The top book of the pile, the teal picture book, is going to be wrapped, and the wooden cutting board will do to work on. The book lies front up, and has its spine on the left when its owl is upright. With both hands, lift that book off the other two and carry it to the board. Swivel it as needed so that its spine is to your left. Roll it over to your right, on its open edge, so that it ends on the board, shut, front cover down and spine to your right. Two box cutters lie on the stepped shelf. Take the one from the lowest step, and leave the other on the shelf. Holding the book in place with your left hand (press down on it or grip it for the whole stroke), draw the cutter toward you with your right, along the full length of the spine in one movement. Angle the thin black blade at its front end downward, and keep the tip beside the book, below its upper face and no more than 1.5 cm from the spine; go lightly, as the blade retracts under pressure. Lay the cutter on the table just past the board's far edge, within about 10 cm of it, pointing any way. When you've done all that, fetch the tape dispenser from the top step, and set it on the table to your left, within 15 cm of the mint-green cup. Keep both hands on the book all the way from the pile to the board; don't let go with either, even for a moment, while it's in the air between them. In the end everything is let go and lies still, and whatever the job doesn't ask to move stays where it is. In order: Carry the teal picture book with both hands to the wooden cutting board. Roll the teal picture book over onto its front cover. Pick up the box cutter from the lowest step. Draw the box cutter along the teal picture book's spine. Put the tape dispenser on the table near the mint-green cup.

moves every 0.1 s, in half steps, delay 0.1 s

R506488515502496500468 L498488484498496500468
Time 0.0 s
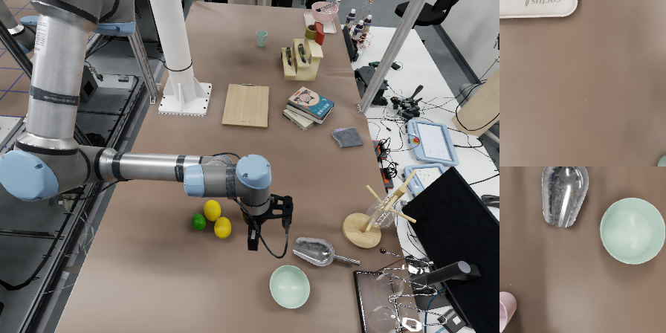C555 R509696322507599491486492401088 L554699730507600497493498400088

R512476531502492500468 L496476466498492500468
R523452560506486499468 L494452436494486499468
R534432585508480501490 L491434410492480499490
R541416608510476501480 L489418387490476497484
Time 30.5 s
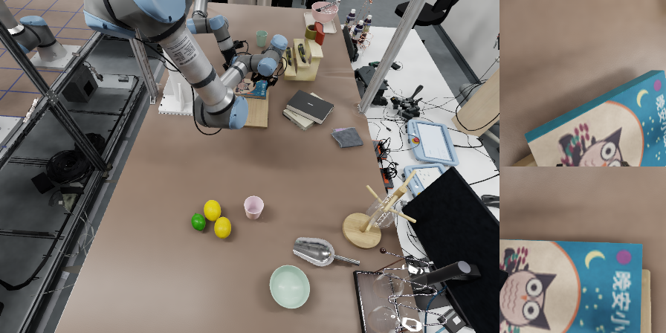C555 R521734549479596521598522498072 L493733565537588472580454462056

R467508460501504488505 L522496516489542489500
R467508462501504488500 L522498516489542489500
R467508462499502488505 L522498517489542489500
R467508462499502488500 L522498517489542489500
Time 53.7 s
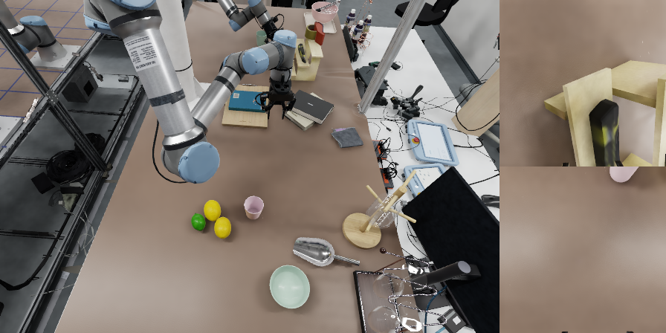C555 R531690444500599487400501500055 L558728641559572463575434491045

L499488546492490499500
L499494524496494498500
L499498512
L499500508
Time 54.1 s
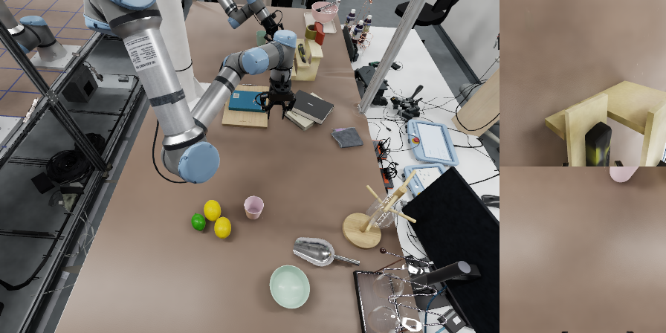C555 R531690444500599487400501500055 L558726648562570463574433498045

L498502504
hold
hold
hold
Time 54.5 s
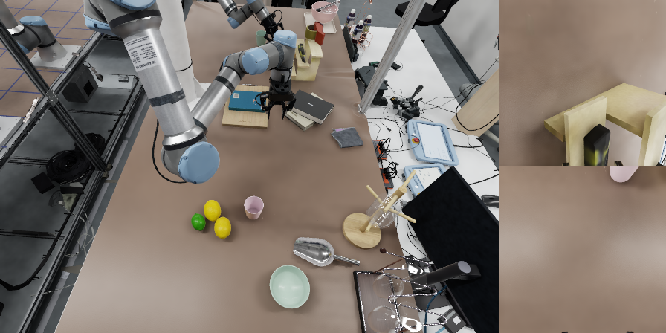C555 R531690444500599487400500500055 L558726649562569463574433499045

hold
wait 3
L509506493502498500509
L517514488504498500509
L522520481506496501509
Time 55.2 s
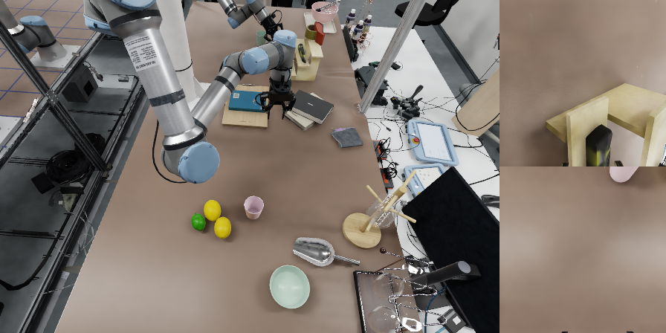C555 R531690444500599487400500500055 L558726649562569464574433499045

L528526479508494501525
L529528476508494501516
L529530474508492501516
L529530474508492499516
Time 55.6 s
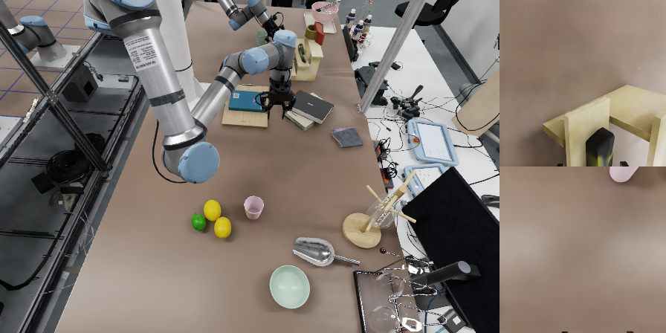C555 R531690444500599487400500500055 L561729646562571467575433499062

L529530474508492499500
L526526479508494499500
L526526481506494499500
L528528483506496499500
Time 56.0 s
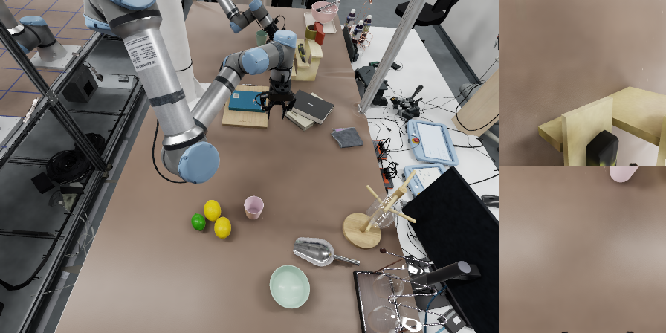C555 R531690444500599487400500500055 L565733644564572471575433499070

L530530482
L532532482
L524526485
L525526487
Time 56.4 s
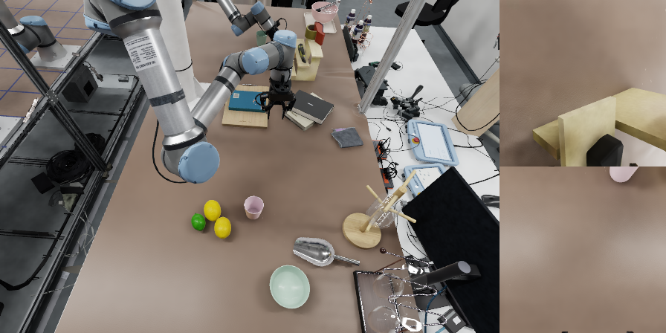C555 R531690444500599487400500500055 L568736642564572474575433498070

L527526487
L527526487
L515514490498500514500
L501502494496502531500
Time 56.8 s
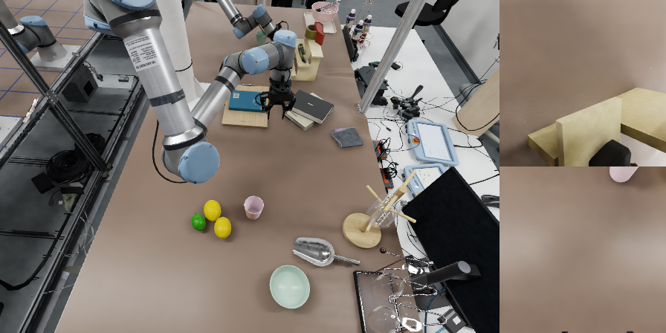C555 R531690444500599487400500500055 L571740640564572474575434498070

L488488497493502545492
L480480500492504553492
L474472499491504557486
L472470499489504560486
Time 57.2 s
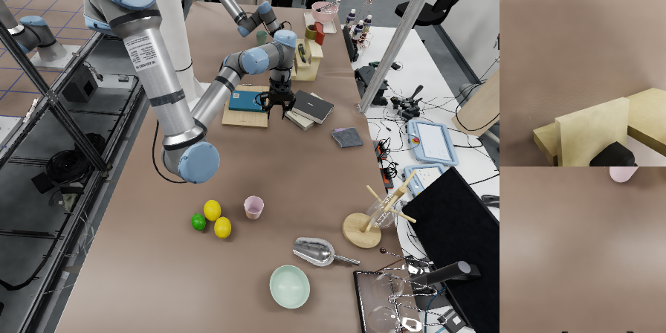C555 R531690444500599487400500500055 L570740640551581472584446498066

L470468500489504562487
L470468500489504562488
L478474501492504547460
L486480502494502531460
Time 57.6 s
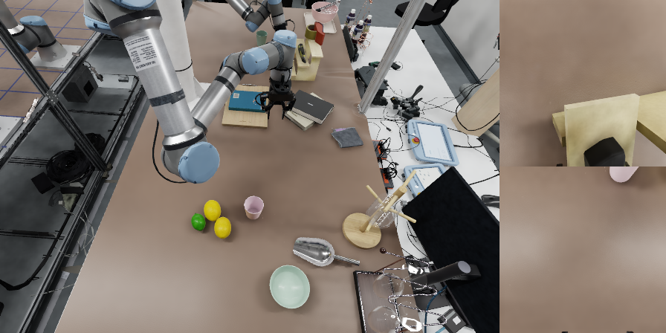C555 R531690444500599487400500500055 L566737640528590467595469498053

L494486501496502517460
L498492500499500508460
L500496502498500504467
L502496502500500502468
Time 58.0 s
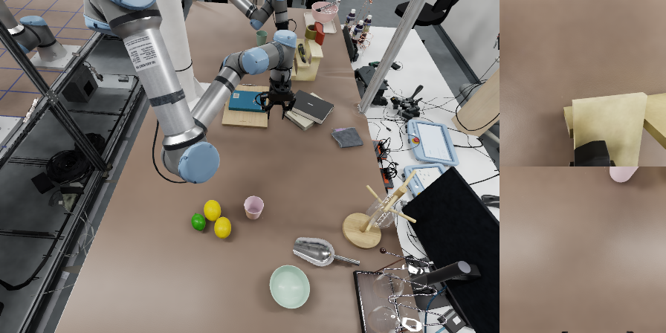C555 R531690444500599487400500500055 L564735640519592465598479498032

L502496502500500500468
L502498500500500500468
hold
hold
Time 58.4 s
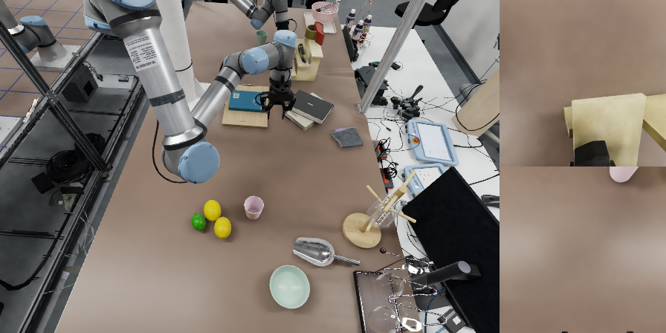C555 R531690444500599487400500500055 L565735640518592465598480498032

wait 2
L490482499
L480462498
L465436476500502502490
L454418455500502504490
L444406418501504508490
L439402390501506512490
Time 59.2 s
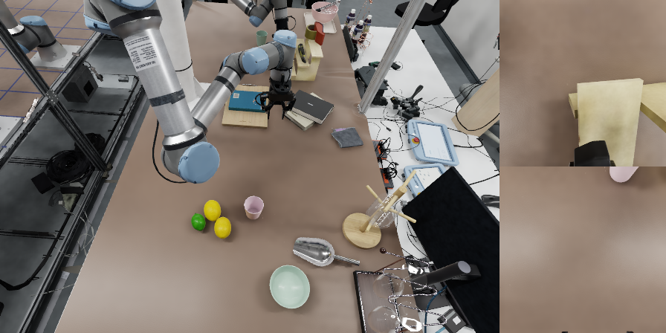C555 R531690444500599487400500500055 L561728637518592465598480498032

L434400369502506514490
L447426394501506512490
L446424386499506512490
L445422380500506514490
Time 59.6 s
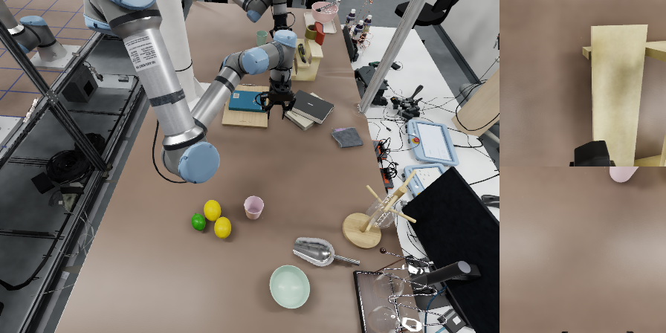C555 R531690444500599487400500500055 L555717624513593466599485495032

L440414366500506514490
L436408354500508516490
L448428385501506512490
L446426384502506514490
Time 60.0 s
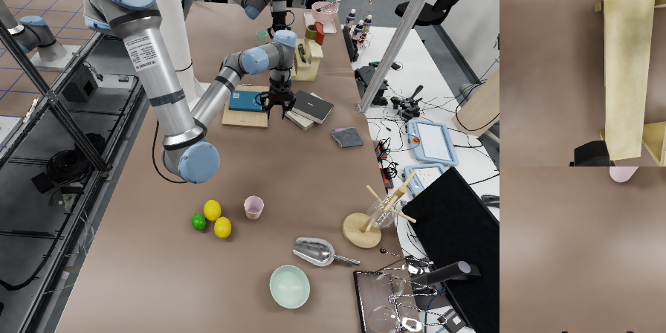C555 R531690444500599487400500500055 L548707609506594465599491493032

L446424382502506514490
L442418370502506514490
L445422378500506514490
L451430389499506512490
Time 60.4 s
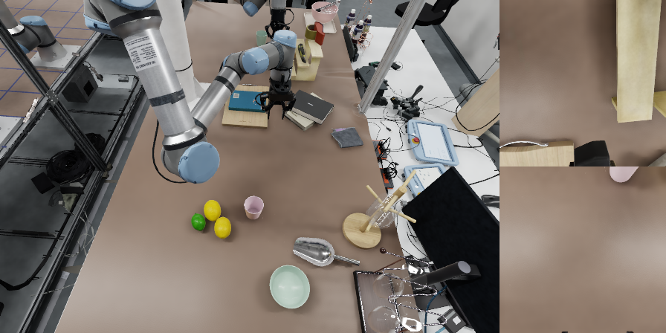C555 R531690444500599487400500500055 L542698595501594466599496491032

L463450422499504508490
L474468449501504506490
L485484472
L490492485
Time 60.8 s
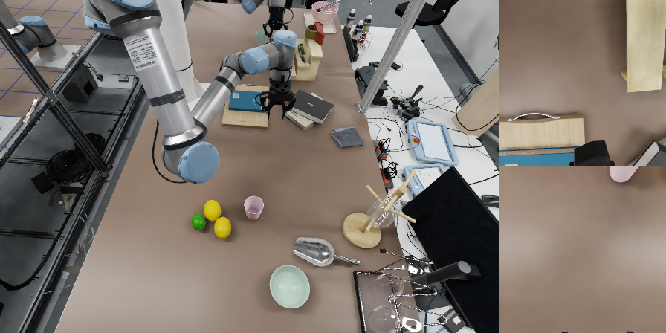C555 R531690444500599487400500500055 L538691584496594466599500489032

L493496493
L496498497
L496500498
hold
